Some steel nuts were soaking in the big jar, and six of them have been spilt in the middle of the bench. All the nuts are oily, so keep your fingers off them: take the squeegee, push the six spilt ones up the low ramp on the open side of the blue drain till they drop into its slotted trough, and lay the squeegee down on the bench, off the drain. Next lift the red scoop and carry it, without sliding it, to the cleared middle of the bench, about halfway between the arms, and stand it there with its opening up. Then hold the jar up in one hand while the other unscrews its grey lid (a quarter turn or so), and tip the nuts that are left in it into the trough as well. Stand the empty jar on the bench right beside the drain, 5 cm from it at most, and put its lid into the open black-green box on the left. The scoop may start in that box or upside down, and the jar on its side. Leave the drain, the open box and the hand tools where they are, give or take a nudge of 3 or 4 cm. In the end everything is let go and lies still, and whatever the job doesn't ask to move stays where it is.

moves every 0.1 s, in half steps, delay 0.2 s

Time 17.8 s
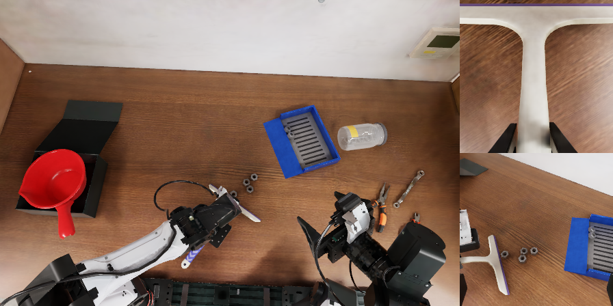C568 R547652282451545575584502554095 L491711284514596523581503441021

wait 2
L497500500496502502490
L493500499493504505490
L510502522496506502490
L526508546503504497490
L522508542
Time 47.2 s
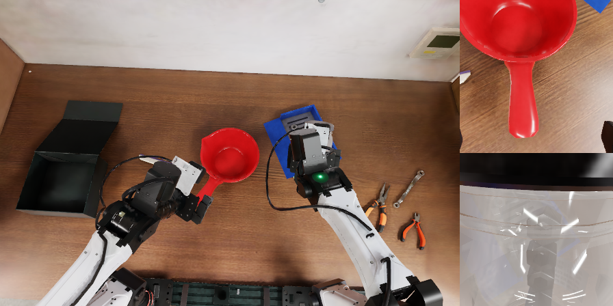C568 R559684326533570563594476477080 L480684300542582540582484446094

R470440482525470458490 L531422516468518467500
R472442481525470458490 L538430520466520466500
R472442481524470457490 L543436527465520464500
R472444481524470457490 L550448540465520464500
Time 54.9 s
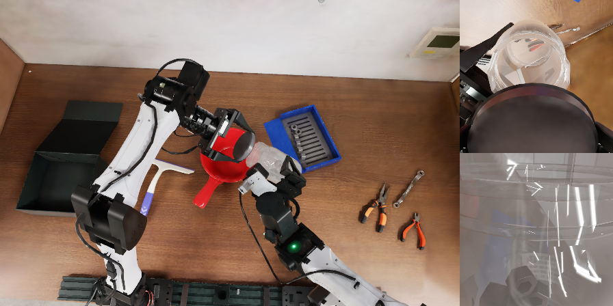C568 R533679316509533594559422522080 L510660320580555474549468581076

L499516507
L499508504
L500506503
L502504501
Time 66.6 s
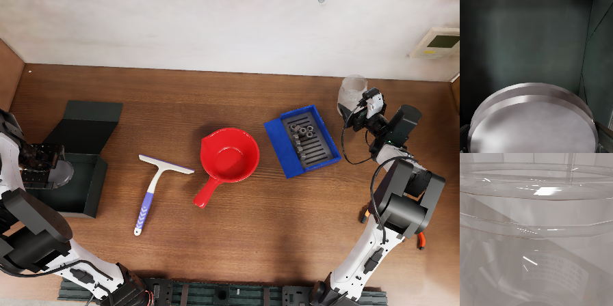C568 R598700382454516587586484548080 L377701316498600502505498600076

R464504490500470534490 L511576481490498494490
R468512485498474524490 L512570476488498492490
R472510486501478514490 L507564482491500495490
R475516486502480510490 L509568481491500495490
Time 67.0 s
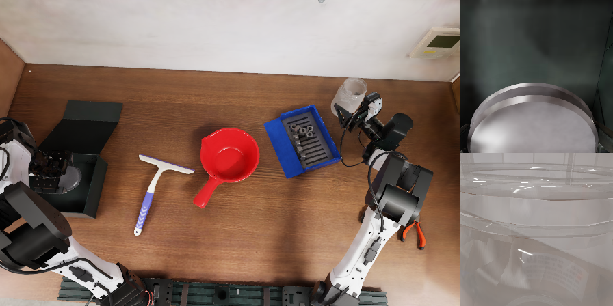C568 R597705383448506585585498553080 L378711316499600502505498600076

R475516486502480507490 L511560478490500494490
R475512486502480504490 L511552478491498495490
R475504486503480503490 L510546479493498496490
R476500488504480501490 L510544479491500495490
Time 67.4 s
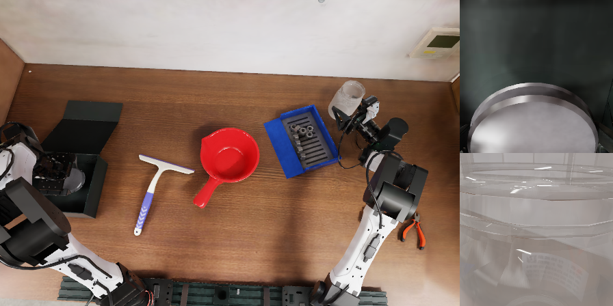C568 R596711383447505585585502553080 L378717316499600502505498600076

R476500488504482501490 L511544478491500495490
R476502485504482501490 L510544479491500495490
R476502485504482501490 L511542478491498495490
R478502486504482501490 L511542478491498495490
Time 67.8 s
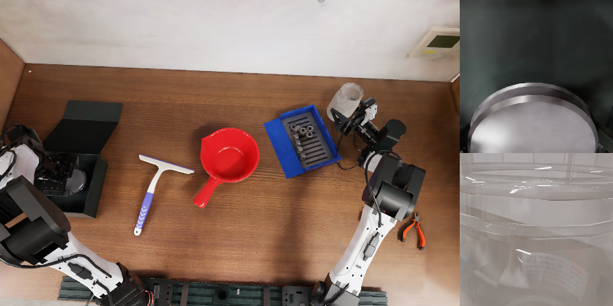C568 R596713383446505584584502554080 L378719316499600502505498600076

R476500485504482501490 L511536478491500495490
R476498485503482503490 L511532478491500495490
R475498483502482504490 L510530479491500495490
R475498483500482503490 L510530479491498495490
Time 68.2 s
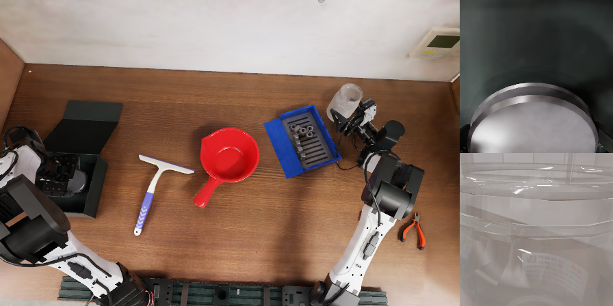C568 R596713383446503584584500554080 L378721316499600502505498600076

R475498483500482503490 L510528479491498495490
R476498485500482503490 L510528479491500495490
R478498486500484503490 L507522482493500496490
R482498487500486503490 L504514490
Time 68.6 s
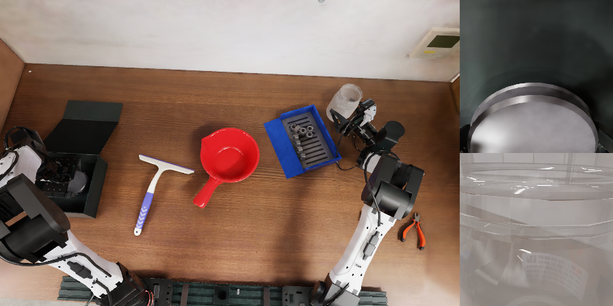C568 R596713383445503583583500555080 L378723315501600500505500600076

R487498491500490503490 L500504494
R491498495
hold
hold
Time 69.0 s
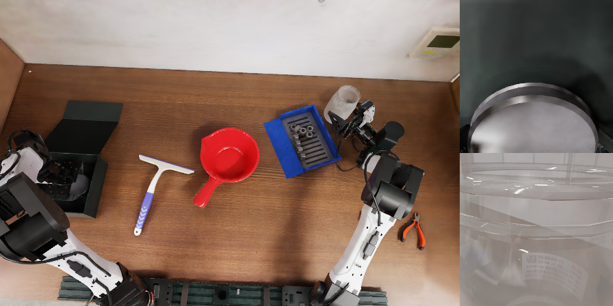C568 R593713381440502580580502560080 L379724313502600498505502600076

hold
hold
R502500501501502498516 L500500500499500502520
R502500501501502498516 L500500500500500500520
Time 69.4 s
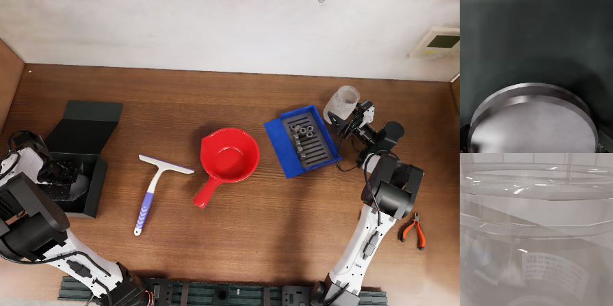C568 R593713381439502580580502561080 L379725313501600498505502600076

R502500501501502498514 L500500500500500500516
R502504501
R502504501
R502504501
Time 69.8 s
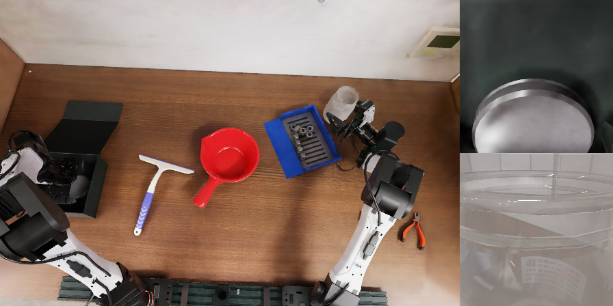C568 R593713381439501580580501561094 L379725313501600498505502600094

R514476478501500496500 L502470501
R526446454505500494500 L502442501
R537438439502500494500 L498412506
R540424439504498495500 L487386521512500508500
R530428441504496495500 L483372525515500510500
R510452455503494497500 L483394525515500510500
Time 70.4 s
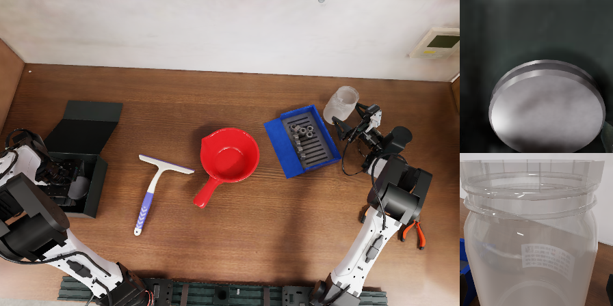C568 R600709375442502581581501558094 L381719310505600492505508600094

R497446442492494493500 L491382516513500509500
R490430426484494488500 L503364500510500506500
R485386416485494474500 L505354497513500509500
R481354421494492458500 L504360501518500513500
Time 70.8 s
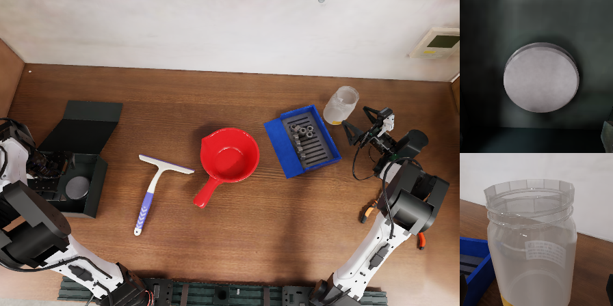C568 R601707365441511580581515557094 L381705309506599491505509599094

R477360432502490452500 L503404503515500510500
R479390448508492451500 L500442506510500506500
R490420462508494457500 L499464507507500504500
R496434470506496466500 L501468508507500504500
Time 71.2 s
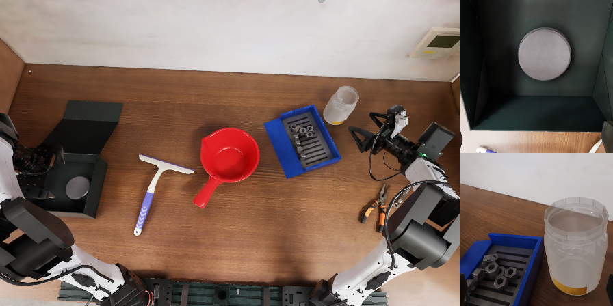C568 R597687353440529575580516558094 L382691309502600495505505600094

R501442480508498472500 L499470510509500505500
R503442484508498475500 L501472508507500504500
R502446483506498481500 L500474506507500504500
R499446483506498484500 L502478504506500502500
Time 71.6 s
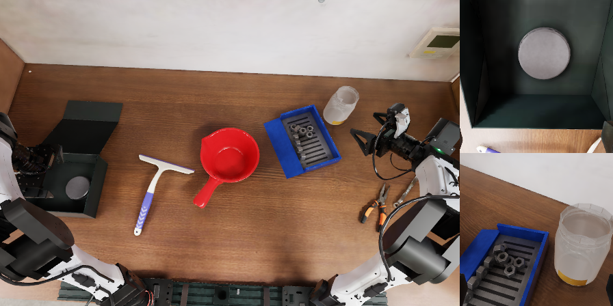C568 R596682348442537573580510559094 L381690309502600496505504600094

R499448486506498484500 L503484503
R498450487507498485500 L503492503
R498450487506500487500
R496452486505500488500
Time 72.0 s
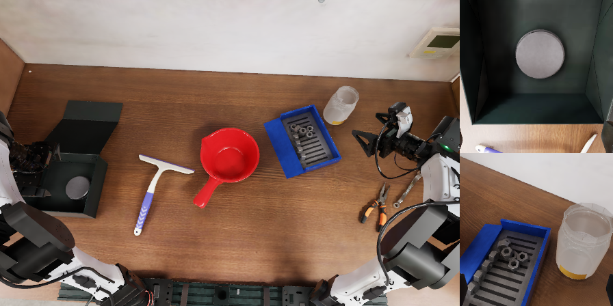C568 R596679346444542571580508559094 L381687309500600498505502600094

R496450486505498488500
R496454489506498490500
R498460493509498489500
R497466495509498492500
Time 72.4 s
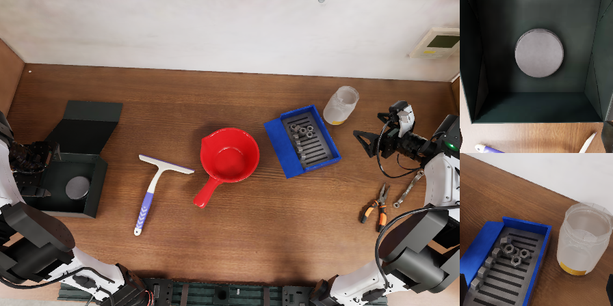C568 R596677345445544570580507559094 L381687309501600498505502600094

R497468495508498494500
R497468495508498494500
R497468495507498495500
R497470495507500495500
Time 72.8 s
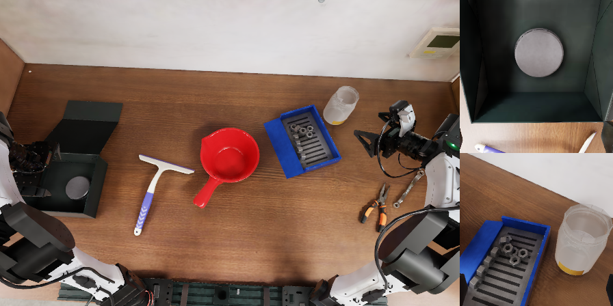C568 R596676345445545571580505559094 L381687309501600498505502600094

R500480497505500497500
R498492499
hold
R500506500
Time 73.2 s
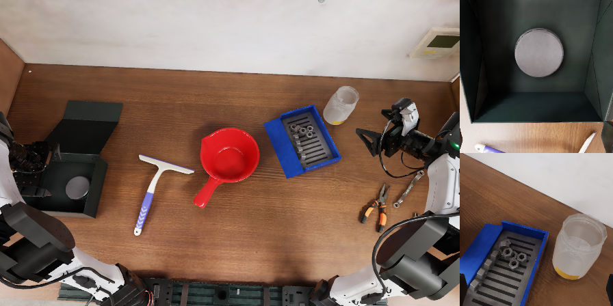C568 R596672344446544572580502559094 L381687309501600498505502600094

R500506500
R500506500
R500506500
R498506499
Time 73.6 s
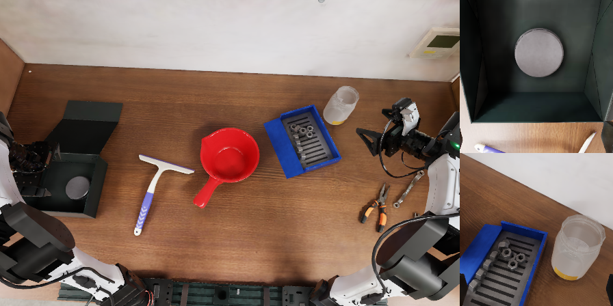C568 R596672344446544572580501559094 L381687309501600498504502600094

R498506499
R498506499
R498506499
R498506499
R498506499
R498506499
R498506499
R498506499
R498506499
R498506499
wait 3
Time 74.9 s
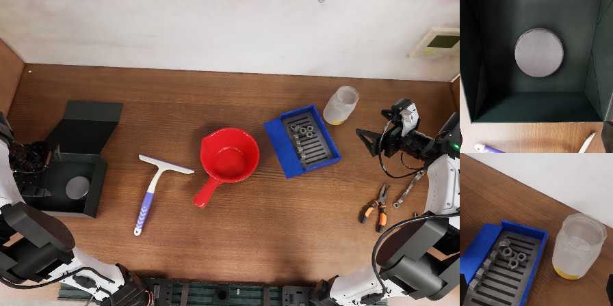C568 R596672344446544572580501559094 L381687309501600498504502600094

done
